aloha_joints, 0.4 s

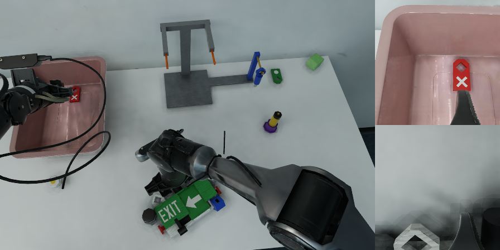R joints 49 126 -90 1 60 22, 272 10 23, -4 -2 -100, 45 -89 0, 44. L joints 0 108 -75 0 15 -1, 516 293 148, 71 -1 -70, -1 -100 -1, 40. Camera 95 1 703, 45 -5 -89, -12 -99 0
[0.005, 1.892, -1.314, -0.004, 0.260, -0.026, 0.41, 0.860, 2.193, -1.563, 0.011, 1.051, 0.383, 0.44]

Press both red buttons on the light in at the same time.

[0.000, 1.890, -1.314, -0.014, 0.266, -0.015, 0.41, 0.830, 2.097, -1.586, 0.030, 1.030, 0.206, 0.44]
